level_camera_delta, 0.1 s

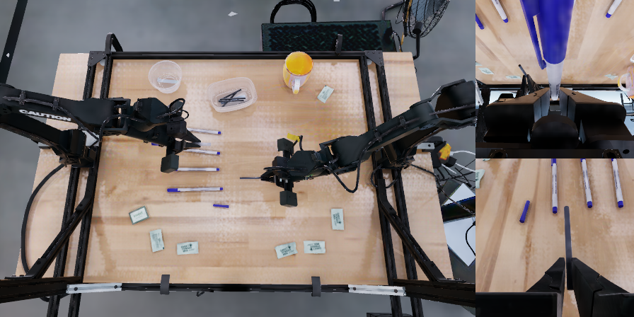R 70 894 234, -76 65 -1, -1 1 100, 5. L -116 818 307, 76 65 -1, 2 0 100, 8. Camera 972, -1 95 31, 100 1 0

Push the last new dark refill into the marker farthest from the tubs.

R455453539500502500495 L500500500500500500492
